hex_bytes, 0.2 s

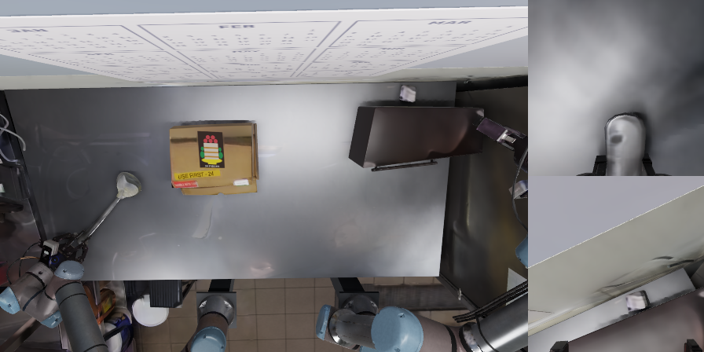R 505 725 -43, -6 94 33, 91 19 -36, 87. L -680 1181 -478, 36 85 38, -72 0 69, 28. Camera 1200, 0 98 -20, 100 0 0

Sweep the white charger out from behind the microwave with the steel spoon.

8008008008008008000087037FF69D7F5950806FF0
